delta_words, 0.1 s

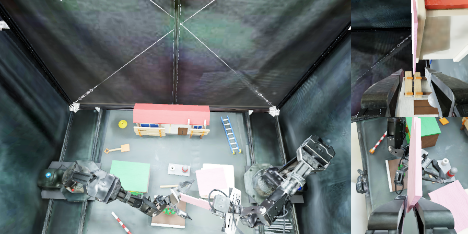R 155 934 70, -61 77 17, 29 1 96, 3. L 99 1123 203, 84 -1 54, 1 100 1, 32. Camera 1238, 2 90 43, 100 -2 0

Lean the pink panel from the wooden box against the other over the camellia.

R close 3 L right 1 away 1 tipaway 0 open 1
